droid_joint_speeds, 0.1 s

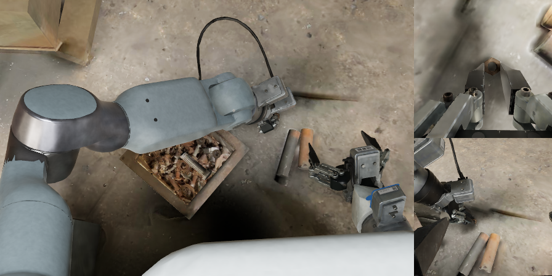R joints -113 72 28 123 12 -14 2, 311 -213 231, 81 13 -57, 16 -99 1, 101. L joints 10 -83 81 -57 -60 26 4, 416 -136 16, 13 -41 -90, -95 -31 0, 16. Camera 106 40 1189, 22 -1 -98, -6 -100 0

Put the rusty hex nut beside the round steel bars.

[0.00, 0.00, 0.00, 0.00, 0.00, 0.00, 0.00, 0.00, 0.01, 0.00, -0.01, 0.00, -0.01, 0.00, -0.01, 0.71]
